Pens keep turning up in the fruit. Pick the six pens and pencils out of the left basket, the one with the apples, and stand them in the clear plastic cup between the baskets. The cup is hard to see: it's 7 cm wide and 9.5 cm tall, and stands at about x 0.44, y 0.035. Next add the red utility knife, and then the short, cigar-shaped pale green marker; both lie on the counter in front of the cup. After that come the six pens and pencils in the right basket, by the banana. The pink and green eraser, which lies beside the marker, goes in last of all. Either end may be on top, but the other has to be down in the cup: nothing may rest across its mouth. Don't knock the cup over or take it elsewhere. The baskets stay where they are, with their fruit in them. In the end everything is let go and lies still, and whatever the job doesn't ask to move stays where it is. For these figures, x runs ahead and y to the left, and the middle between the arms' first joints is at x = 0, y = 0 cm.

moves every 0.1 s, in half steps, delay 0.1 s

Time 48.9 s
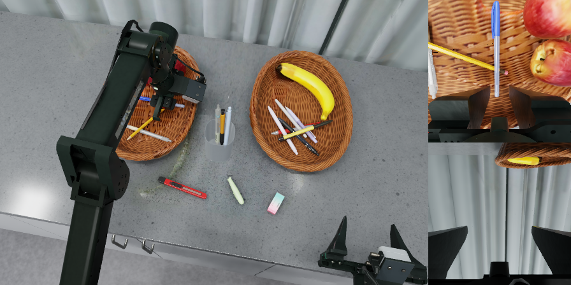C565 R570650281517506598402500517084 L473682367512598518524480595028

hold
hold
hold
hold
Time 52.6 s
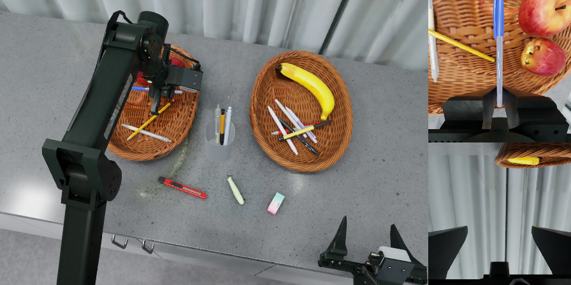C565 R570650281517506598402500517084 L474672367522595523513474596008

L504486499500494494494
L503504499
L503506499
L503506499
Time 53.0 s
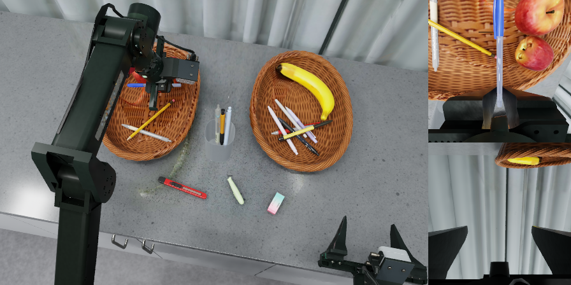C565 R570650281517506598402500517084 L474667367526593525508472596008

L502506501
L502504501
hold
hold
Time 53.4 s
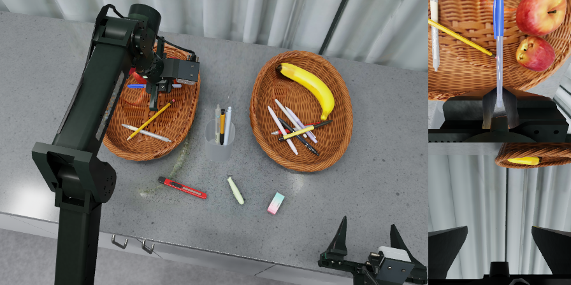C565 R570650281517506598402500517084 L474667367526593525508473596008

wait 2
L507488490504492487494
L517474480508482475494
L521454479513476466494
L522446484516474463494
L521454481514474462494
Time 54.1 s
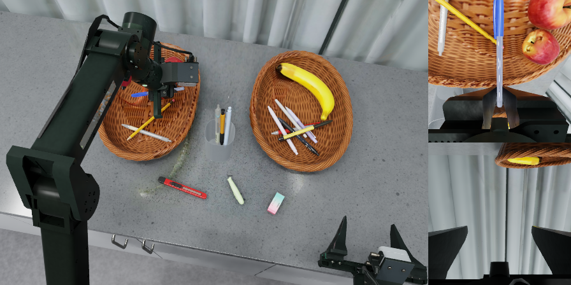C565 R570650281517506598402500517084 L477664362536588531494470595008

L521456481512474462494
L520452483514474462494
L520452483513474464494
L521452481513474464494
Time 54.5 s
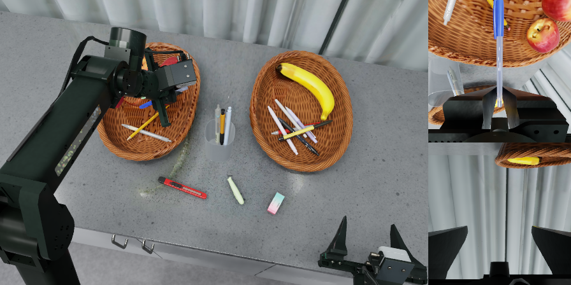C565 R570650281517506598402500517084 L481657356549575544469468589008

L523452480514474462494
L521450479514474462494
L521448481514474462494
L519448481513474464494
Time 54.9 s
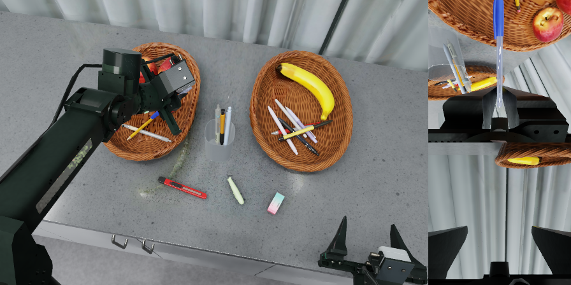C565 R570650281517506598402500517084 L485651352555563555451471582008

L517448480513474464494
L515448480513472464494
L512448481514470462494
L512448483514470462494
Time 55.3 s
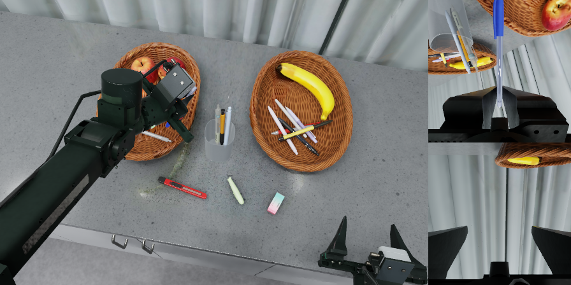C565 R570650281517506598402500517084 L489644346558547567434479572008

L512446483514470462494
L514446483513470464494
L514446483514470462494
L516448488514468462494
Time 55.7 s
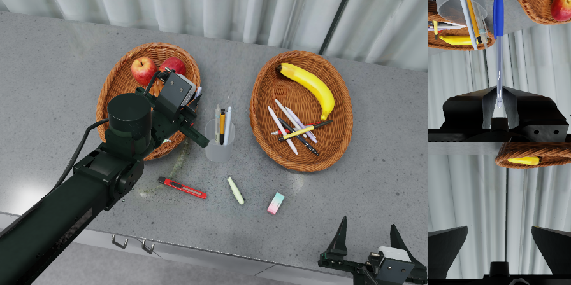C565 R570650281517506598402500517084 L494637342555530578420491560008

L519450491514468462494
L530478512511476472494
L537504528508484482494
L521536527504490493494
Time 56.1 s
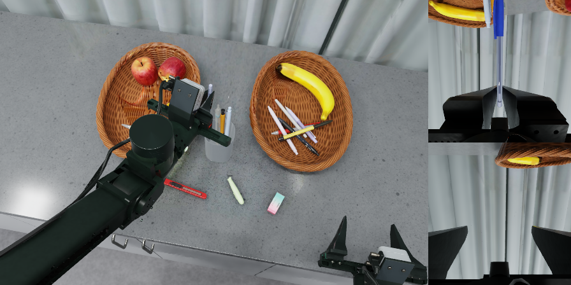C565 R570650281517506598402500517084 L502636342547517586412504548008

L503540516506492495494
L491544510508492496494
L489554507505494497494
L490526505505494497494
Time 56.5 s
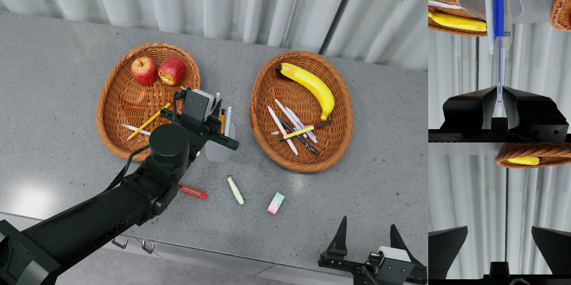C565 R570650281517506598402500517084 L503646343547517587412505546008

L488520505505494497494
L487520507508496496494
L487534507504496499494
L490514505504496499494
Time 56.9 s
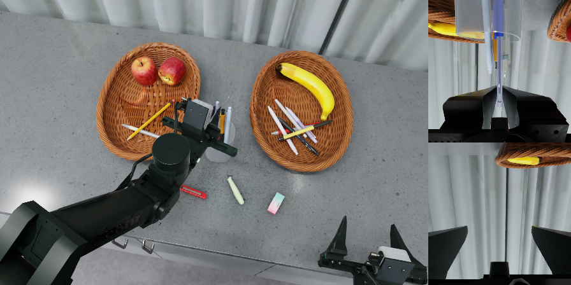C565 R570650281517506598402500517084 L503653344546516587411505546008

L492504504505496497494
L492506504505496497494
L493514502
L491510503
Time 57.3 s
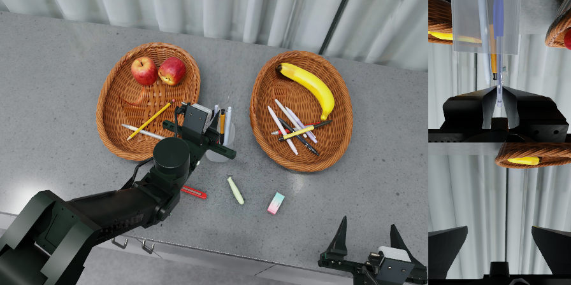C565 R570650281517506598402500517084 L502657344546516587411505546008

L491506503
L491506503
L493506502
L493504502
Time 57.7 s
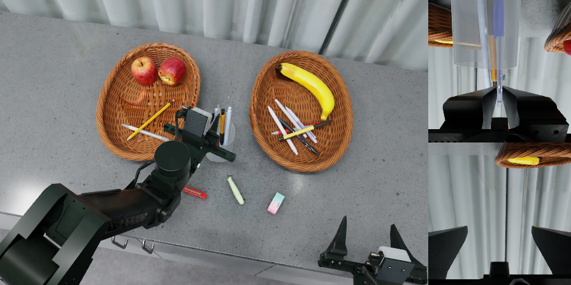C565 R570650281517506598402500517084 L502660344546515588411505546008

L491498503
L491494503
L493492502
L493492502
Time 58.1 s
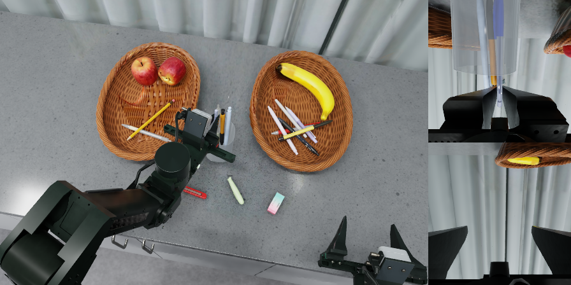C565 R570650281517506598402500517084 L502661344546515588411505546008

L491492501
L493494502
L495494503
L495496503
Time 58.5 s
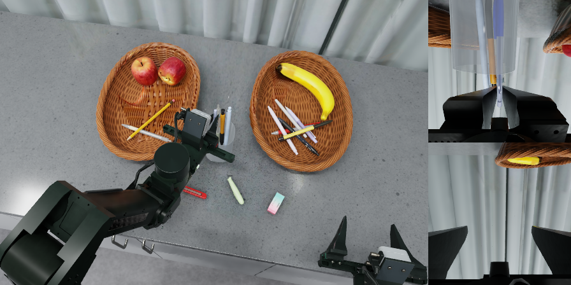C565 R570650281517506598402500517084 L502661344545514588411505545008

L497498501
hold
hold
hold
L500500500500500500521
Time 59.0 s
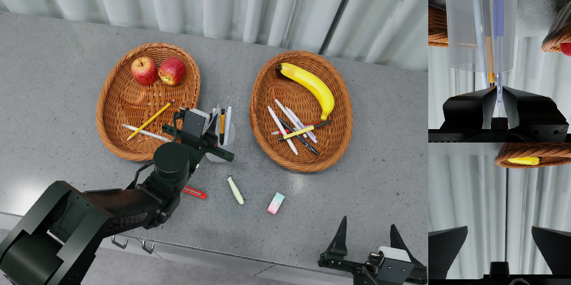C565 R570650281517506598402500517084 L501661344545514588411505544008

L500500500500500500521
L500500500500500500516
hold
hold
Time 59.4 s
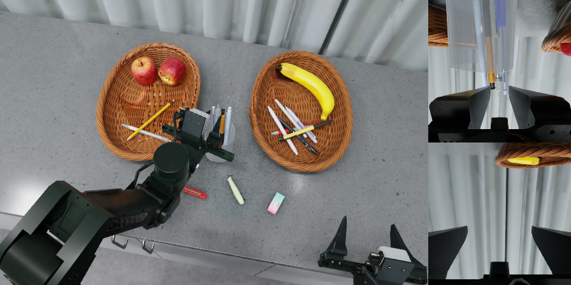C565 R570650281517506598402500517084 L501661344545514588411505544027

hold
hold
L484482472497502503500
L467462446491502508500
L456468461481504515500
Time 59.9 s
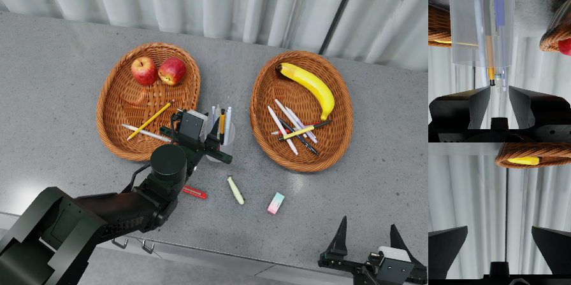C565 R570650281517506598402500517084 L499658341545515588411505544027

L452496487470506522500
L452528512460508527500
L461530523460512527500
L464530528462512526500
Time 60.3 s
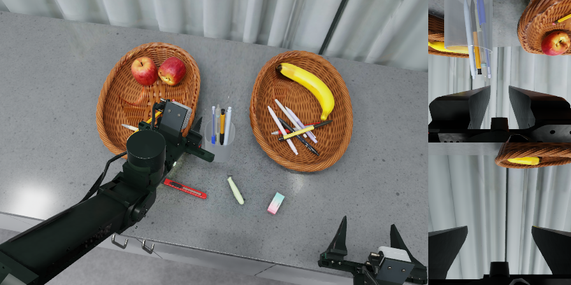C565 R570650281517506598402500517084 L490655340543534583411502545027

L464528527462512526500
L462528526462510526500
L462526526462512526500
L462526526462512526500
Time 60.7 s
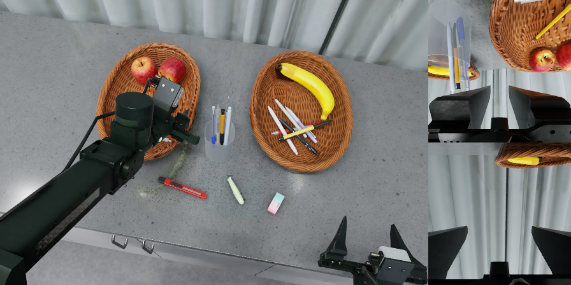C565 R570650281517506598402500517084 L482659347539558571413499549027

L461526525463512524500
L461526523461510523500
L462526522461510523500
L462530520461510523500
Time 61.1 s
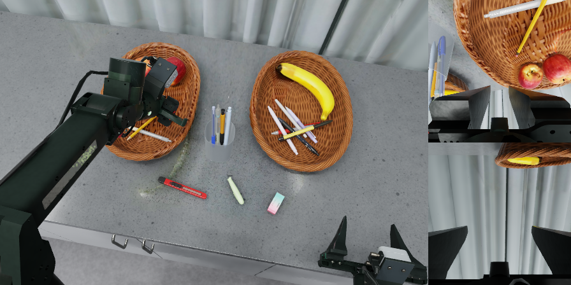C565 R570650281517506598402500517084 L474663354532578554416497553027

L460536519461510523500
L464544516462510526500
L467548511462510526500
L475552505463508524500
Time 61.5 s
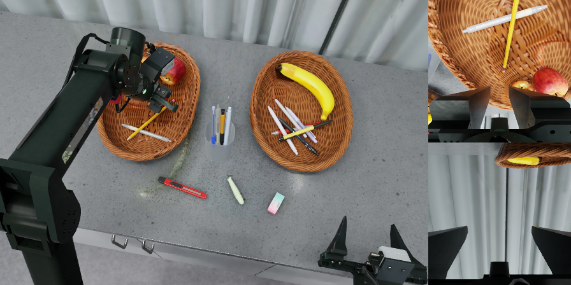C565 R570650281517506598402500517084 L467669360521591534419497558027

L480552498464506520500
L486540491472506514500
L493532489480506510500
L496526492485504508500
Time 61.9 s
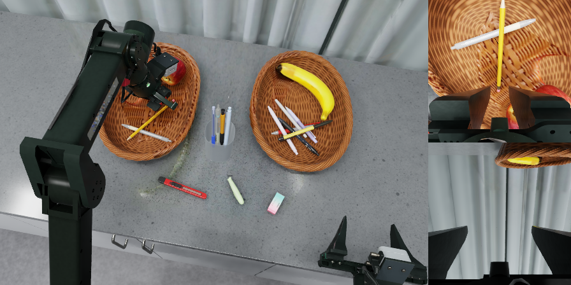C565 R570650281517506598402500517084 L464677361511598517421498562027

L498526493487502507500
L501524490488502505500
L502520492491502503500
L504520495491502503500
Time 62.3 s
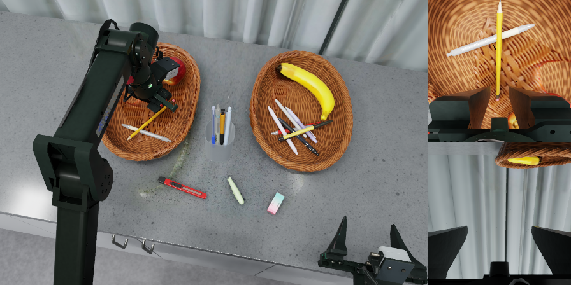C565 R570650281517506598402500517084 L463681361507599511422498562027

L502520492491504503500
L503520490491504503500
L502512492493502502500
L504506495
